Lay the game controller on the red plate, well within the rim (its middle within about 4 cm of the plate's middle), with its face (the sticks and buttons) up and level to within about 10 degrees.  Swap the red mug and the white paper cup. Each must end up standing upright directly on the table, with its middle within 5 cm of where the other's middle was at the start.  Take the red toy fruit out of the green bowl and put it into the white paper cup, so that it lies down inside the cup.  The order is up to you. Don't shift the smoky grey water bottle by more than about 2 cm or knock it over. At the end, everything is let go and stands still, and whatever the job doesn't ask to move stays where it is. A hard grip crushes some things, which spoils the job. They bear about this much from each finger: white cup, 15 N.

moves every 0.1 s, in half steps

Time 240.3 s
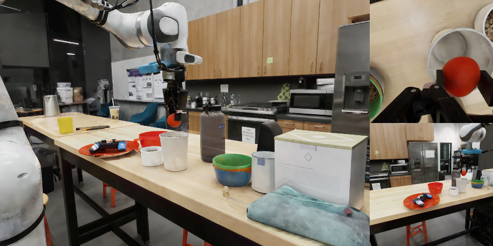C509 R490527447497600503455496589043e414450354

R497512514495498493490
R499510515495498493490
R499510515495498493490
R502510513496498495490
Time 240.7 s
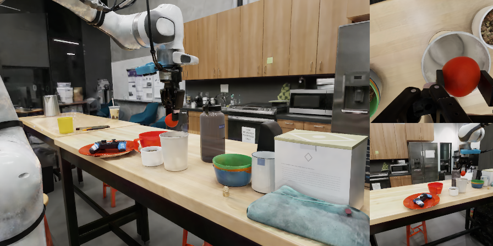C509 R488528448498600501454498589043e414450354

R506510510
R510510507
R512510507
R512510507
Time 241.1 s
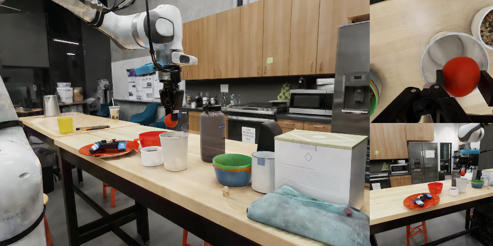C509 R487528449499600501454499589043e414450354

R510508507
R508506506
R506502506
R504498502
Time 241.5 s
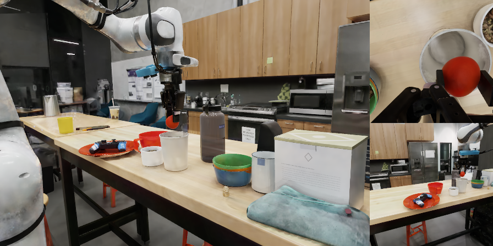C509 R489529449500600500454500589043e415450355

R502498501
hold
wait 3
R499528497
R497556496
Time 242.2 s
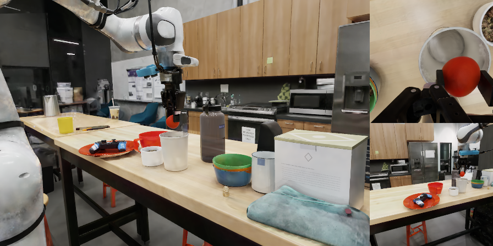C509 R489530450500600500454500589043e416450356

R497554496
R496566495
R498564495
R498562495
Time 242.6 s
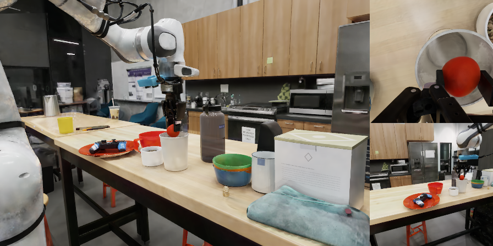C509 R489538450499600500454500589043e417450357

R497546494
R497540494
R497534494
R497532494
